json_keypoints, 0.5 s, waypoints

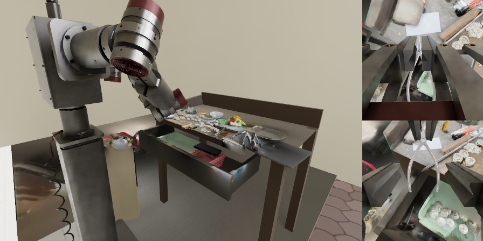R 432 73 219, 67 38 -64, 49 -87 0, 59. L 497 109 226, 35 18 -92, 46 -89 0, 7. Camera -225 -849 517, 65 70 -31, 73 -68 -1
{"right": {"points": [351.7, 28.1, 296.7, 412.2, 107.9, 219.6, 451.0, 38.8, 219.3]}, "left": {"points": [454.9, 87.5, 335.9, 503.6, 96.7, 225.8, 491.2, 120.8, 225.7]}}

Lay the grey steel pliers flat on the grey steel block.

{"right": {"points": [351.8, 28.2, 297.0, 419.7, 94.9, 219.8, 444.0, 51.5, 219.6]}, "left": {"points": [454.6, 88.3, 336.0, 501.9, 101.0, 226.0, 492.7, 118.8, 225.9]}}
